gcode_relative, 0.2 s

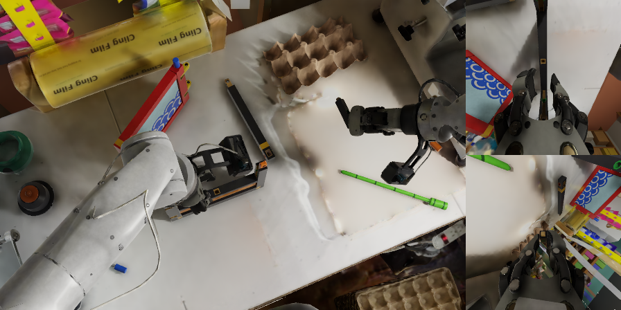R 450 -367 107, 47 57 -67, 12 71 69, 14. L 431 -34 118, 1 -27 -96, -100 5 -2, 27. Camera 200 2 1063, 28 -12 -95, -39 -92 0

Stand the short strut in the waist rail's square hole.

T1 G91 G1 X-30.0 Y56.9 Z52.2 A12.9 B-9.0 C10.7 S0.0
